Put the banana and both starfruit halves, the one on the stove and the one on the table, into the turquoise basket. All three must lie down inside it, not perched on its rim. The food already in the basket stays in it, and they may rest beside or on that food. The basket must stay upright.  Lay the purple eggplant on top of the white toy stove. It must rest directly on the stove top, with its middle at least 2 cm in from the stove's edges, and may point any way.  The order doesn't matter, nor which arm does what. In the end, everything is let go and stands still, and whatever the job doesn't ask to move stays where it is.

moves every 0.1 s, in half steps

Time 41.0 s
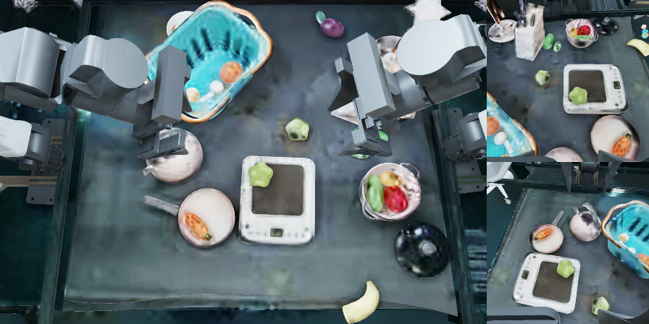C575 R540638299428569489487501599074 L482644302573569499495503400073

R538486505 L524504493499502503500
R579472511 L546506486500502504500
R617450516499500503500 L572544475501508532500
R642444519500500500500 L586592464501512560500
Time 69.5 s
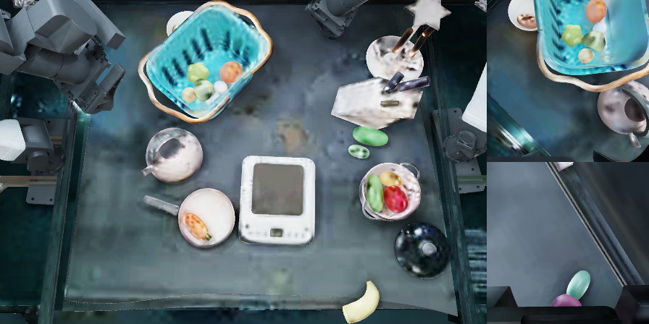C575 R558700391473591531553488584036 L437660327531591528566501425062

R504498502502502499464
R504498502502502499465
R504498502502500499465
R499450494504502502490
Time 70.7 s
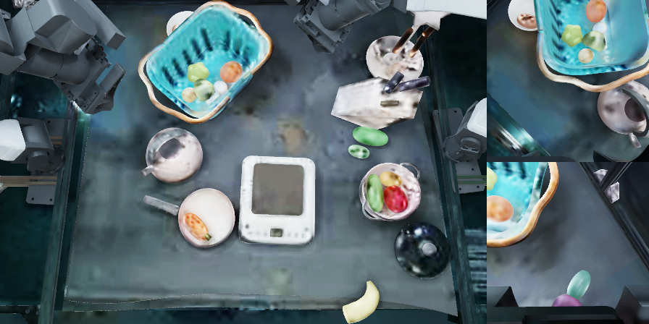C575 R545674360469590530552489585036 L437660327531591528566501425062

R477446355500514500490
R475458358502514499490
R473472362501514495490
R471474363503514493490
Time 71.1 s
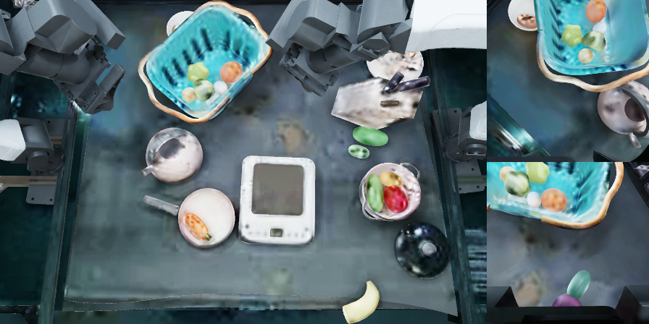C575 R537669335469591529551490585036 L437660327531591528566501425062

R470478366503516493490
R469488364503514493490
R472492365503514493490
R467504365504512495490
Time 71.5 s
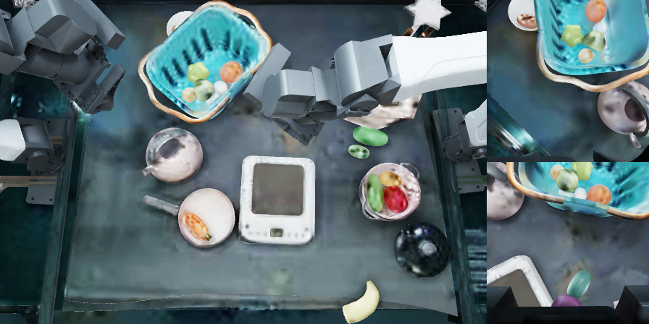C575 R528666310469591528552491585036 L437660327531591528566501425062

R461516367503512498490
R459546382503510501490
R456570396502508503490
R477592439506508499490
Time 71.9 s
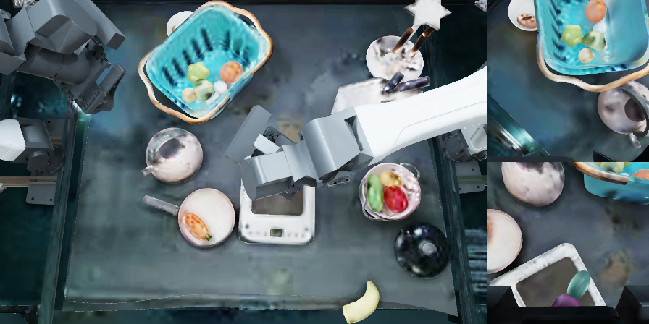C575 R522674288471592528552490585036 L437660327531591528566501425062

R488600468506506499490
R494578490505506501490
R501564502507504500490
R496540500507502503490
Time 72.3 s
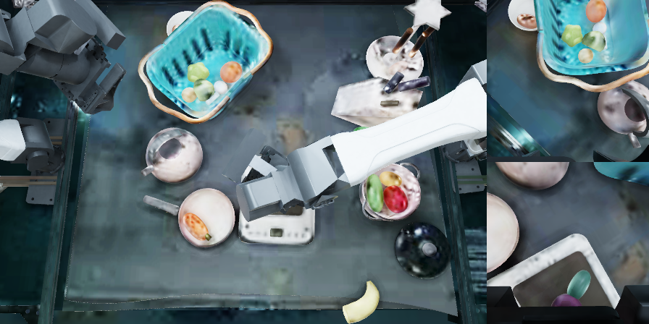C575 R522685286475592530553488584036 L437660327531591528566501425062

R493526500505500504490
R496518500
R498516501
R501516502
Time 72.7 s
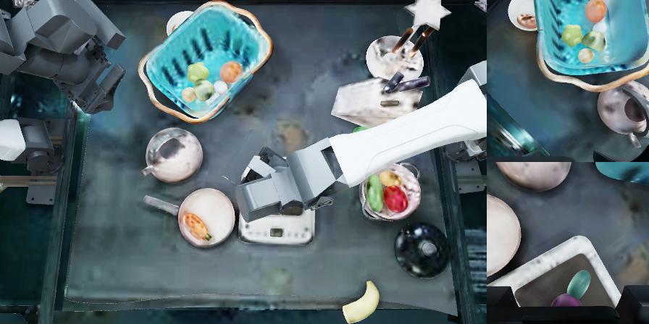C575 R521686286473592529554489584036 L437660327531591528566501425062

R504516502
R503512501
R500508500
hold
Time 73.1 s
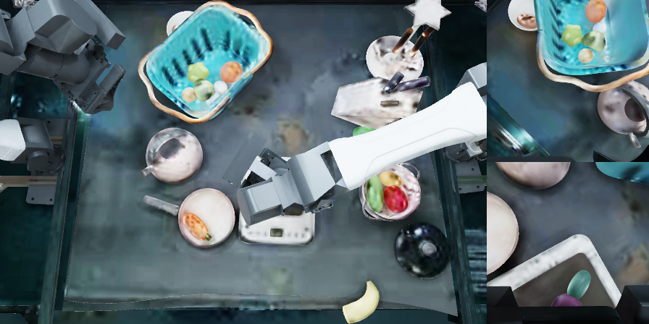C575 R522687286473591531553487584036 L437660327531591528566501425062

hold
R501504502
hold
hold
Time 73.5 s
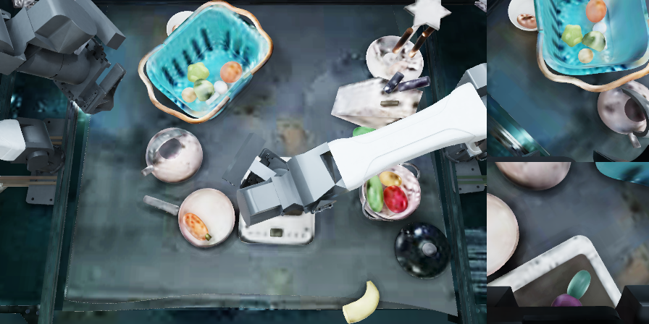C575 R522688286473591531553487584036 L437660327531591528566501425062

R501500502499500498531
R501500502499500498531
R501500502499500498530
R501498502500500500510
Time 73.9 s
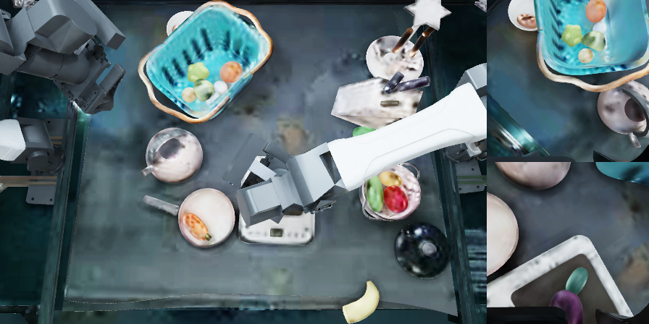C575 R522688286473591531553487584068 L437660327531591528566501425062

hold
hold
hold
hold
R511446495498498501500
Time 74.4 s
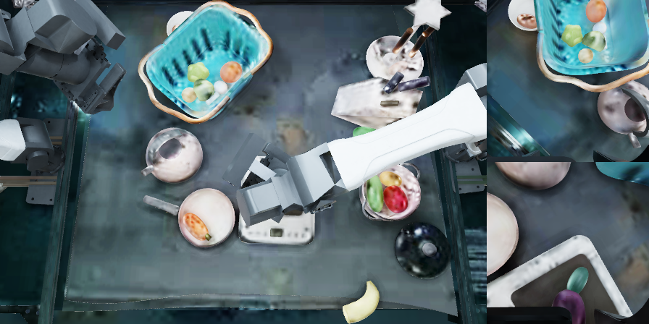C575 R522688286473591532553487584066 L437660327531591528566501425062

R522396489498496504500
R542358465495482499494
R558334441492470498494
R587346408489448493500
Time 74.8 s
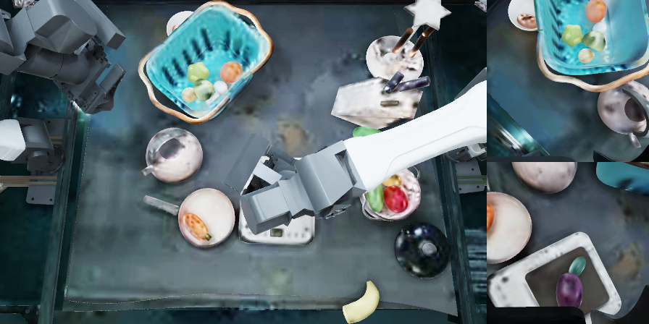C575 R523677282473591531550486586058 L437660327531591528566501425062

R610372389486432485500
R627410378487420478500
R630432375486416473500
R627464374486414469500
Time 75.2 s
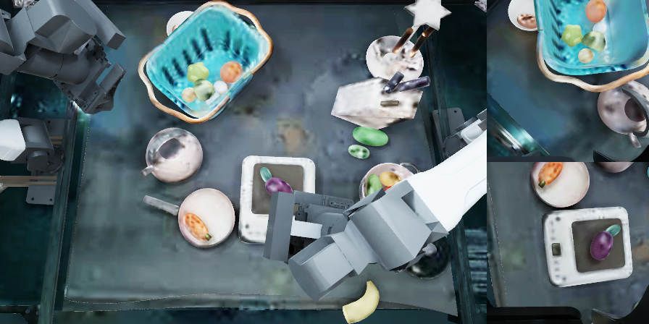C575 R540665260472595515510487599060 L437660327531591528566501425062

R619484372486414466500
R609502364485414472500
R598516357484416474500
R589556373487428475500
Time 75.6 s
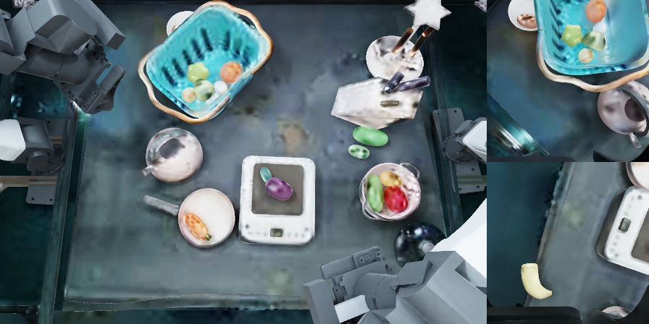C575 R554665242479598502472492596060 L437660327531591528566501425062

R577586392490440476500
R555586432494460483500
R534580456496476486500
R515546470495488491500
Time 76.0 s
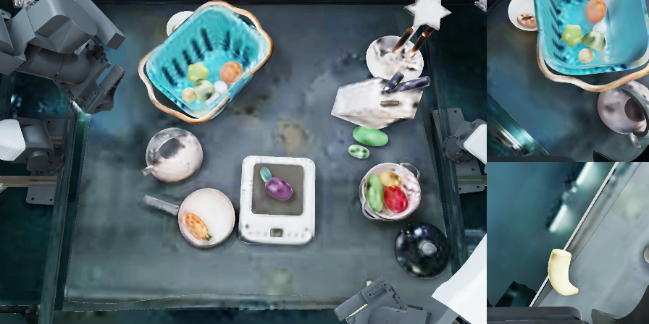C575 R565680230491600500449495586060 L437660327531591528566501425062

R503518475492492498500
R503502477490494499500
R505498481490494499500
R507498484492494498500
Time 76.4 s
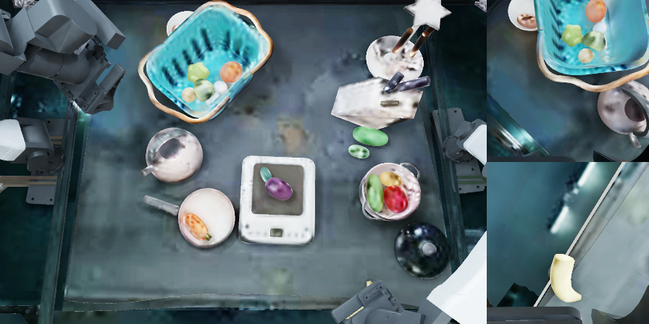C575 R564682229491600499449496586060 L437660327531591528566501425062

R509496488493494497500
R507494489495494499500
R506494491496496498500
R504494495
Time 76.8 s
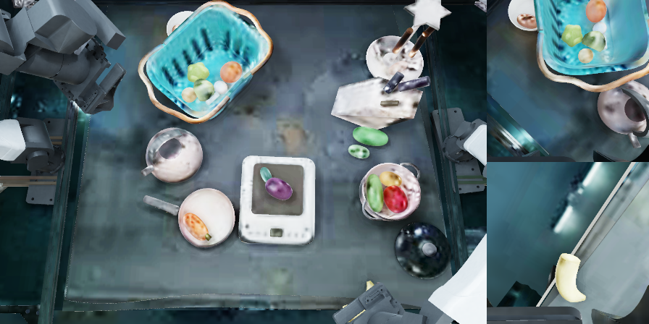C575 R565682227492600497447499585060 L437660327531591528566501425062

R501496497
R497496499
R498496501
R497496499
R497496499
R497496499
R498496501
R497496499
R498496501
R497496499
R491516494498500504500
R487534487494500506500
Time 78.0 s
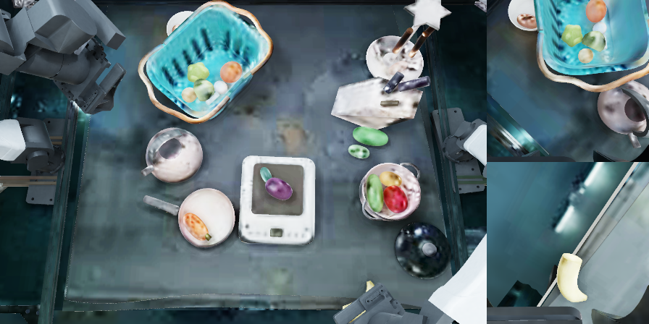C575 R566682227493600496447499585060 L437660327531591528566501425062

R486566488496500505500
R489594493
R492596498
R492592498502500499500
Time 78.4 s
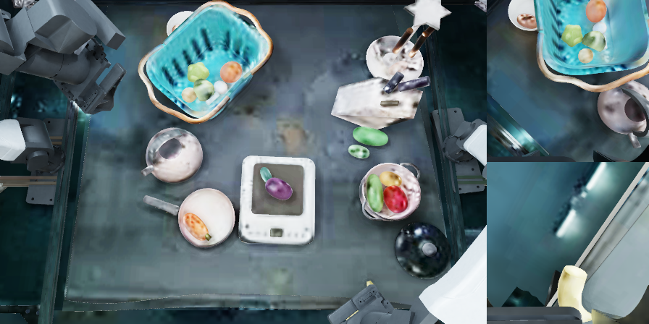C575 R564691226491599494447501585060 L437660327531591528566501425062

R494580501
R496568505505500497500
R500550507505500497500
R501538509505500497500
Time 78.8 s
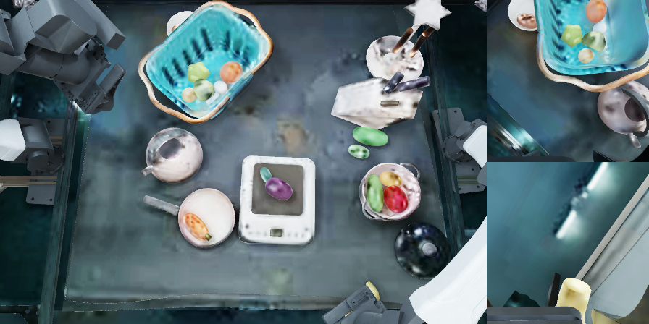C575 R564697225491599493446501584060 L437660327531591528566501425062

R502534511505500497500
R503532512507500496500
R504532514507500496500
R504532514507500496500
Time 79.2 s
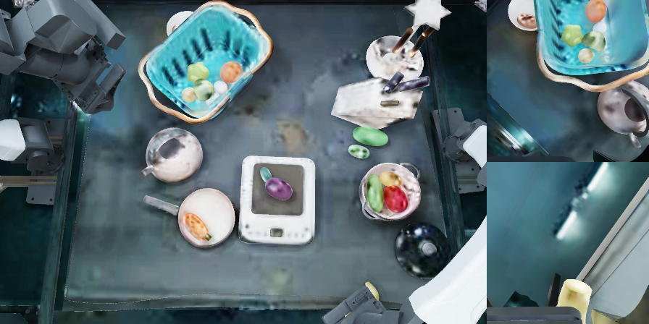C575 R564698225490599493446501584060 L437660327531591528566501425062

R506530513507500496500
R505528511507502496500
R505526509505502497500
R502506503
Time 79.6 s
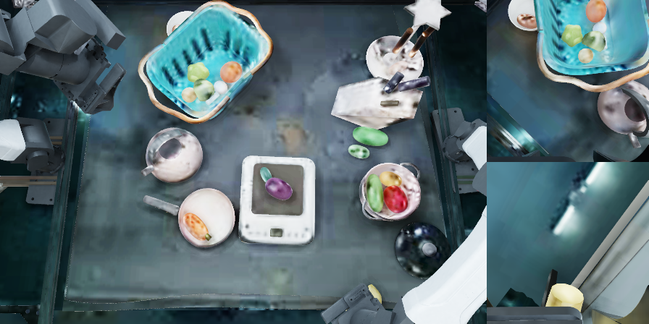C575 R564702226493600497445499584060 L437660327531591528566501425062

R499490498
R499492498
R499490498
R499490498
R499492498
R499490498
R499490498
R499490498
R499492498
R497490499498502501460
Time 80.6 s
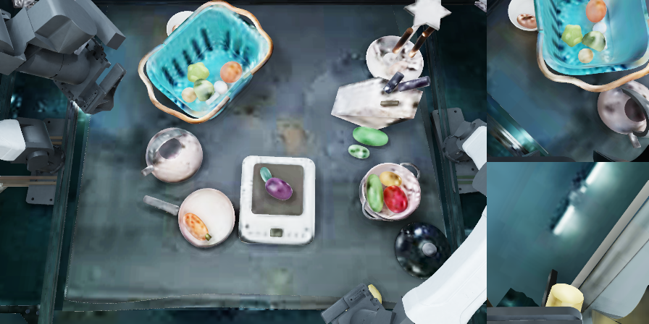C575 R564702226493600497446499584054 L437660327531591528566501425062

R497490499498502501460
R499490498497500499460
R500492500498500501462
R500492500498500501462
